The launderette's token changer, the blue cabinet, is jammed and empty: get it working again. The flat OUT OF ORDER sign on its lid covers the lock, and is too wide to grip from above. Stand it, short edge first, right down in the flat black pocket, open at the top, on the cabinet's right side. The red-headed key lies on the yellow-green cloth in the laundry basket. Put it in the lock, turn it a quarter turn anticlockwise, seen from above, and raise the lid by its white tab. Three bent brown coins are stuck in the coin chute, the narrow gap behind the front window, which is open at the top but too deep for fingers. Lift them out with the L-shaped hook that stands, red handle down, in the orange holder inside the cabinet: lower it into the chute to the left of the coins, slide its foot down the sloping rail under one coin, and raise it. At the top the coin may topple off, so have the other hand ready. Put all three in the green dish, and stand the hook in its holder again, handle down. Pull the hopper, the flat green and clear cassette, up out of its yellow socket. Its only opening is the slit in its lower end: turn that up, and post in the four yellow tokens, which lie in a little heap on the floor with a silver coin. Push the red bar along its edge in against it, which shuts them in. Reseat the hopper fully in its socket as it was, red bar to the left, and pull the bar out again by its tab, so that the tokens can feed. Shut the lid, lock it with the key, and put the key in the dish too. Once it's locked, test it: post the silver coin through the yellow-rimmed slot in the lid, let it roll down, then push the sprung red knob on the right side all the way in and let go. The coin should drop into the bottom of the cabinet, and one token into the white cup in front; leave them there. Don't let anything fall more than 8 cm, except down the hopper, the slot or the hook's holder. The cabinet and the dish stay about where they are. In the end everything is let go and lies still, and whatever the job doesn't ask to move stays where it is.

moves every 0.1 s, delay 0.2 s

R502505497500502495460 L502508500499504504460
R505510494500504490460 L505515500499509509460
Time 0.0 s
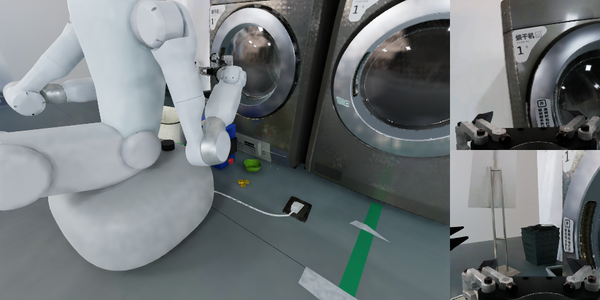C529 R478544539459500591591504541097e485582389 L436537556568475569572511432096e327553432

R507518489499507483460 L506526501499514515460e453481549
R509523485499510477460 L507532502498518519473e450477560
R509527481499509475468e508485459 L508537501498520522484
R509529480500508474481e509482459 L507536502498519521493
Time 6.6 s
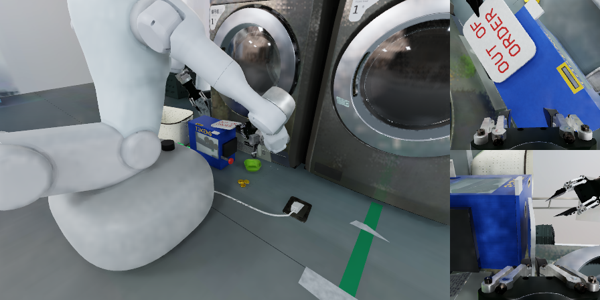C529 R517611517448524582482403517006e533546384 L470608553549587503415548481045e342531544

R513460482484499480495 L453501526519518497500
R511463486484499479495 L448502528518519497500
R504471491483499479495 L444506535516519500500
R499475496483499480495 L444509537514521502500
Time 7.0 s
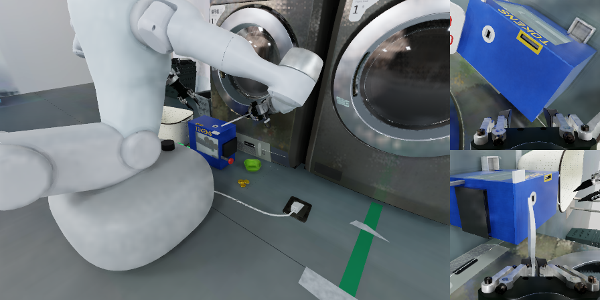C529 R526597509461559571452422540006e540526373 L454606564557581513418554520045e327517539

R486486506484499481495e513491525 L457510534512521508500
R476496515484499481495e516501544 L468511527510519513500
R462509519482498482495 L483504522509520513500
R458515523482498482495 L484504522509520514500
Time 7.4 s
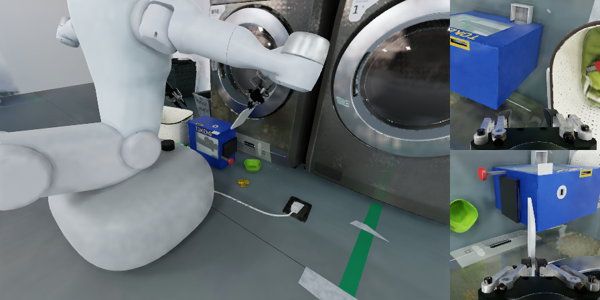C529 R527591510487584552432454557006e543521382 L436610574552585509426540555045e320508536

R456521524484497484495 L487503521507520515500
R456527523486497486495 L487504520506520516500
R469525516490498491495 L484505522506520517500
R477519510493498496495e497493542 L475509523507524522500e555433537
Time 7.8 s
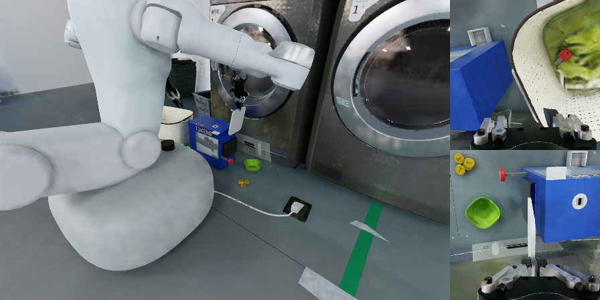C529 R515598519511594532424487564006e546526409 L432612581538593505439520577045e327507542

R492512502496500498495e502483522 L468508530507524524500e564429535
R497508496497500499495 L461505539507524526500e568430530
R499507493 L460501541507517522500e556443520
R499505495 L470497535506509514500e538463509
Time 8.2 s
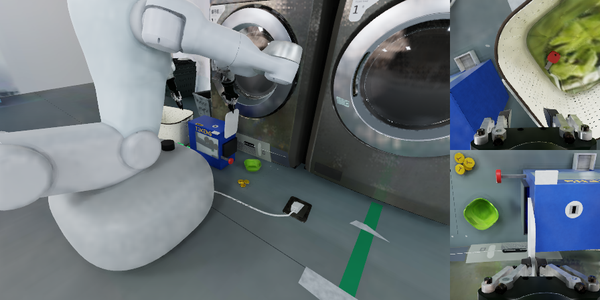C529 R510602523515595528423493563006e544526423 L428617583519598500460508591045e342494551

R499505495e504484503 L485500515502503506500
R499505494e504485503 L494502503
R502503495 L499500502
R500503497
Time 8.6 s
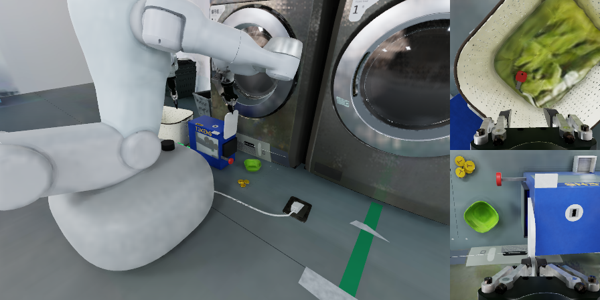C529 R509602522515595527423494563006e545524424 L421616591507600504467499595045e354482555

hold
hold
hold
hold
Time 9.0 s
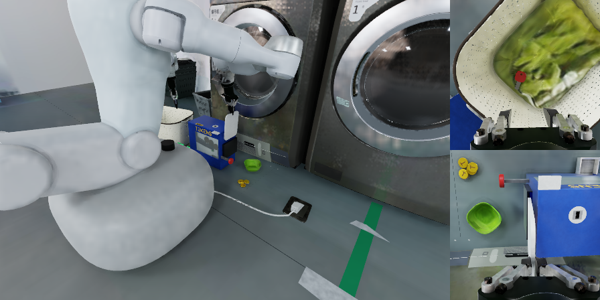C529 R509603521515595527423494563006e545523424 L421616591507600504467499594045e354482555

hold
hold
R498503502 L495512499500504496500
R495507504499500499495 L490525498501508493500
R494510504 L476548494500512489500
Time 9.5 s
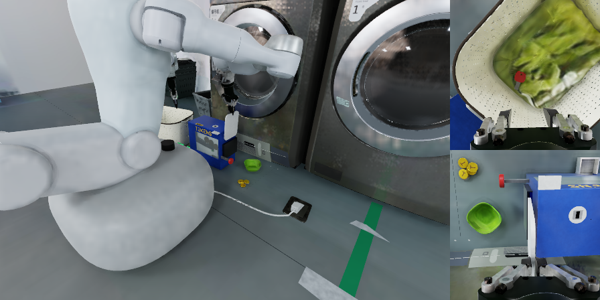C529 R509603522515595526423494564006e545522425 L422617592510599504470499596045e353484555

R493512503499500498495e498492514 L474561491500517485500e489525499
R496514502e499490514 L470569492501517487500e500533503
R497515501498499498495 L475569494501515489500
R497519501 L493562497500509493500
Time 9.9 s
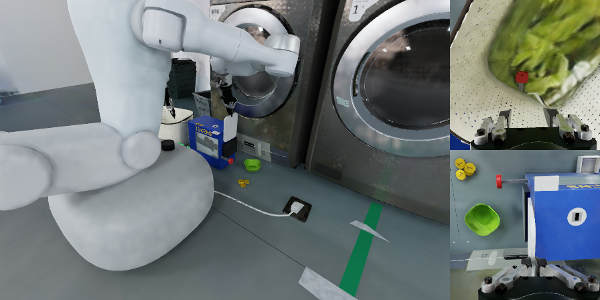C529 R508607523517595526423497564006e544522428 L414639589530595502493500600045e352493556

R497520502499499499495 L506554501501503498500
R497522500498499498495e496501511 L515535503
R497522501e496500513 L508523502
R498519501 L502510504
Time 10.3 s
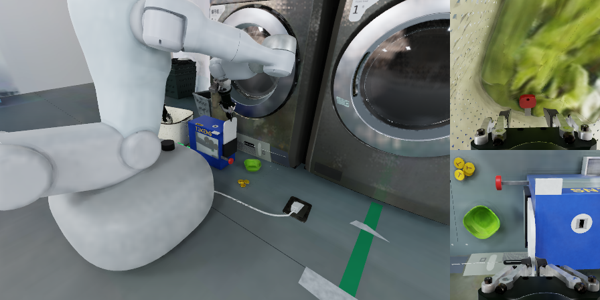C529 R507615523519595524423499564006e543523432 L415661587536593499501501600045e360507558

R499516500499500499495 L501503501
R499509500
R498503501
hold
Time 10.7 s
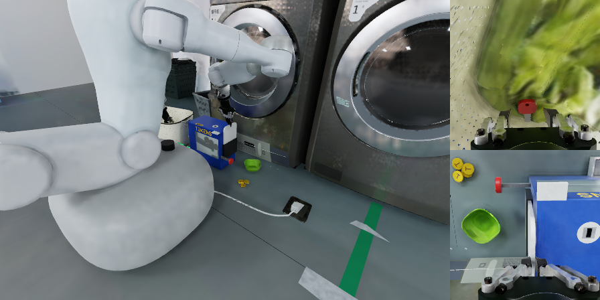C529 R507621524520595523423501564006e542523434 L416663588536593500501500600045e363510558

hold
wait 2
R500500500500500500517 L504507500500500502500
R500500500500500500517 L508514500501500504500
R500500500500500500514 L510516498
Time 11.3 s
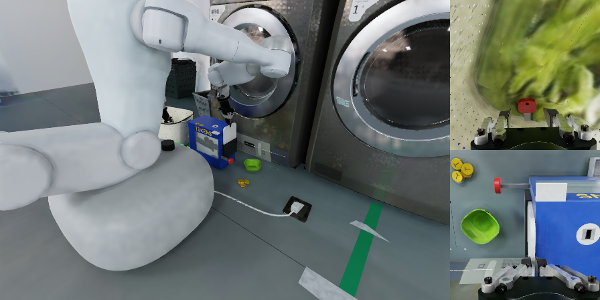C529 R506621524520595523423501564007e541524435 L416664589535594500500500600045e364512558

L508515499
Re501492504 L503513501
Re501491505 L504511500
R497490495 L503505500
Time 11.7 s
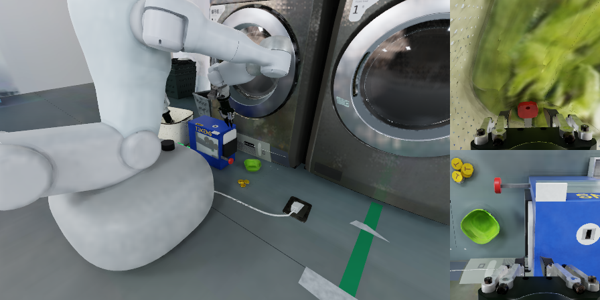C529 R506621524520595523423501564021e542523435 L419671588533594501501499600045e369516558

R493480490 L501502499
R478464497505499509500
R466455503510499517500
R467457505511500518500
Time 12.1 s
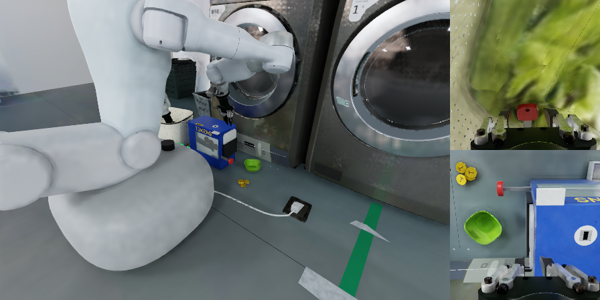C529 R502614522515596524423496563021e543520432 L419672588533594501501499600046e370517558

R470464506510500517500
R479476504507500512500
R488485502504500508500
R493493500502500504500
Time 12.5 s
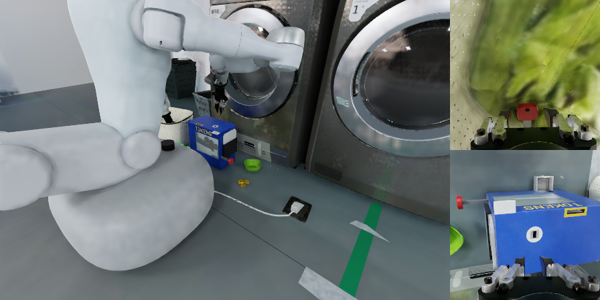C529 R490600524494593537426471561021e546518423 L419672588533594501501499600046e370517558

R498498500
R498500500
hold
hold
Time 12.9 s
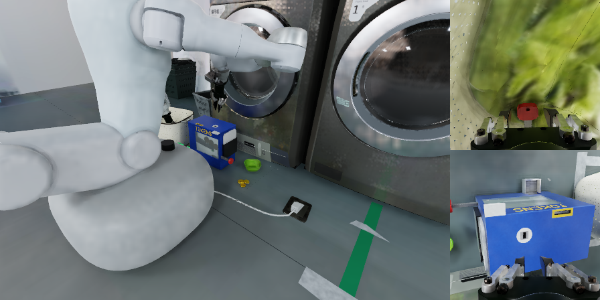C529 R489598524490592539427467560021e547518421 L419672588533594501501499600046e370518558

hold
hold
hold
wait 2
L500500500500500500460
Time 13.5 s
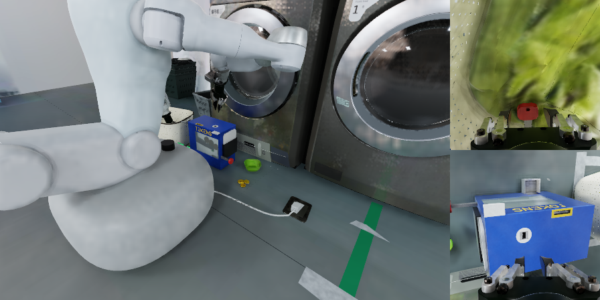C529 R489598524490592538427467560021e547517421 L419672588533594501501499600046e370518558

L500500500500500500460
L500500501500500500466
L500500501500500500472
L500500500500500500472
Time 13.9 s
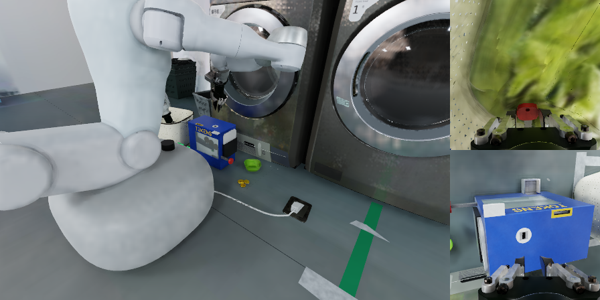C529 R489598524490592538427467560021e547517421 L420672588533594500501499600029e370517558

L500500500500500500472
L497492501
L495485501
L490476502
L488472500
L492478500
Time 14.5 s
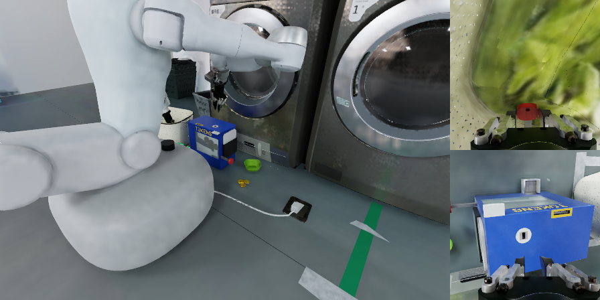C529 R489598524490592538427467560021e547517421 L418667588533594500501499600029e367513559

L496486499
L497494498
L497498500
L498500500
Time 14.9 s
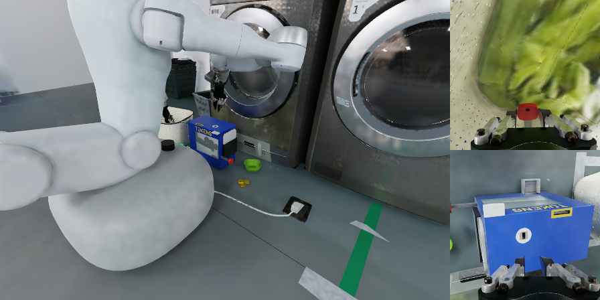C529 R489598524490592538427467560021e547517421 L416660588533594500501499600029e362507559

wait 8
L498487500
L497475500
L497455500
L496441497
